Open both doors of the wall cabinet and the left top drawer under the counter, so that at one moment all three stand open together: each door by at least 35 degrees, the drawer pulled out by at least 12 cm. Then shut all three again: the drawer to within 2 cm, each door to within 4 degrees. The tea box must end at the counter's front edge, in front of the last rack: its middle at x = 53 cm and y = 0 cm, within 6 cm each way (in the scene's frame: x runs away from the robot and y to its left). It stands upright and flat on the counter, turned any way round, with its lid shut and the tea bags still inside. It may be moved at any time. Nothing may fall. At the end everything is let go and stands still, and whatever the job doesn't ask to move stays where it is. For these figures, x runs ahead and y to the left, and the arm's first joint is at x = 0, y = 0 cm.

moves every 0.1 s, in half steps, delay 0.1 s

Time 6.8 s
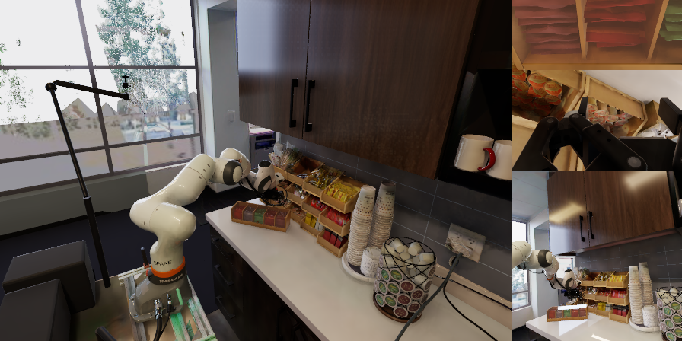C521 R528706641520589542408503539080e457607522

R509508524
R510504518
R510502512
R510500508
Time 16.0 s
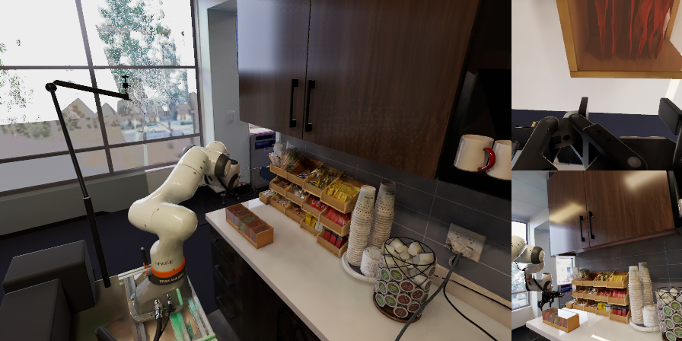C521 R457714647491594532414509450080e444596525

R527514467
R533500457502500498500
R537494447498502498500
R541490435494504496500
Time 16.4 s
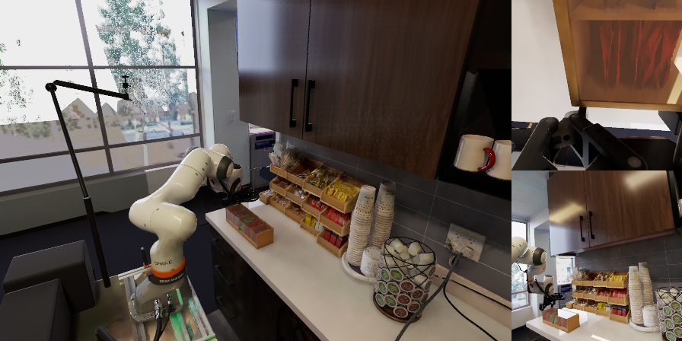C521 R461718643490594532415509449080e447598524

R550490417490504496500
R558490403488504494500
R564492393486504496500
R565492384486506496500
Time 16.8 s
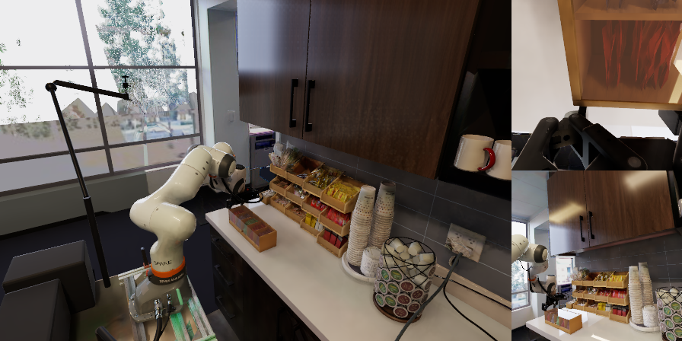C521 R467718636491595530414507450080e450594521

R550492403488504496500
R548490401488504496500
R546490399490504498500
R536490411490502498500
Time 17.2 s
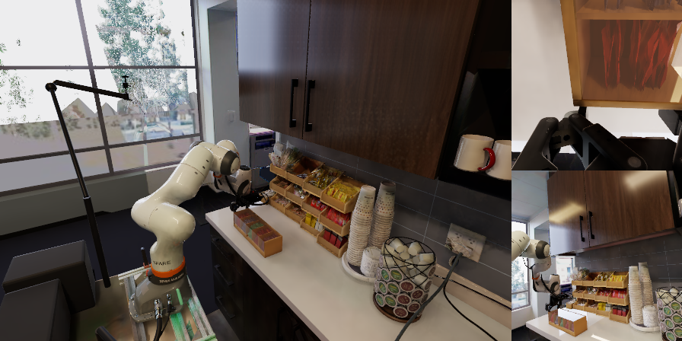C521 R475718626492596526413506451080e454589517

R542490403490504498500
R544490399492504500500
R536490411492504500500
R538488405492504500500
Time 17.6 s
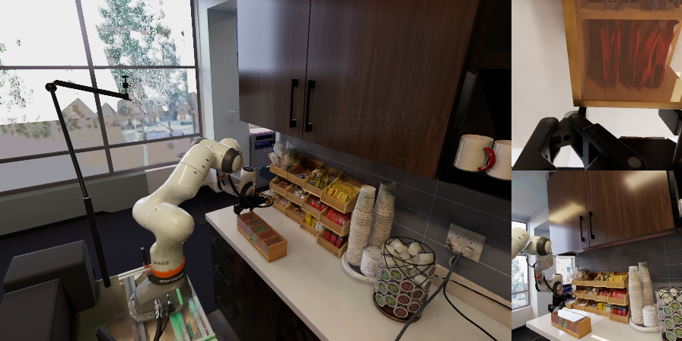C521 R483718615492597523412504452080e457585513

R540488401492504500500
R528488415494502500500
R532488407494504502500
R534488401494504502500
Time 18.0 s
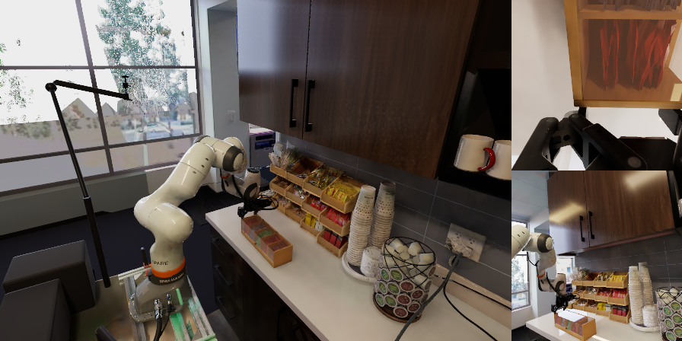C521 R488718607492598520412503452080e459582509

R526488415494504502500
R530488407494504502500
R532486401494504502500
R524486415494504502500
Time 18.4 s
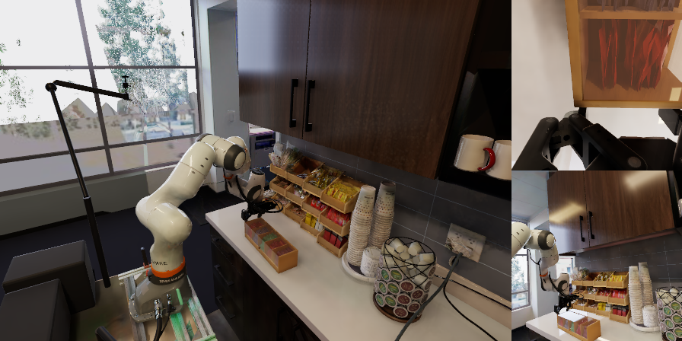C521 R494718598492598518412501453080e462580505

R528486407494504502500
R530486401496504500500
R522486415
R526486407496504500500
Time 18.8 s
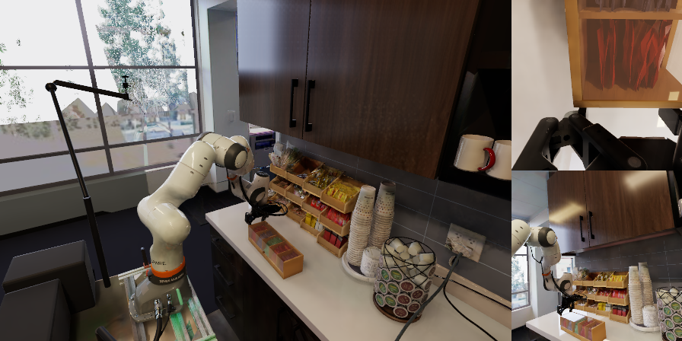C521 R499718588492598516412500453080e464577501

R530486403
R522486417
R526486413
R528486409498506498500
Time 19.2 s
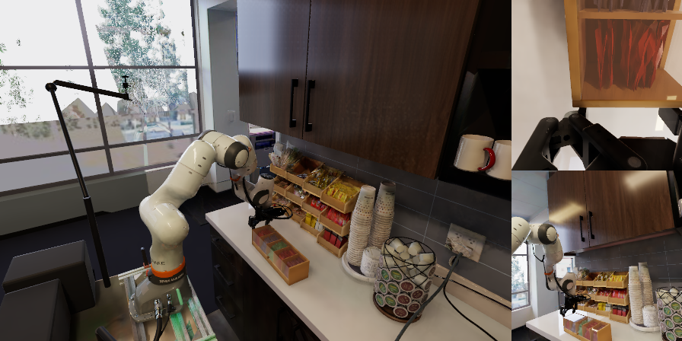C521 R504718577491599514412499453080e466574496

R528486409
R530486409
R524482419
R518480430
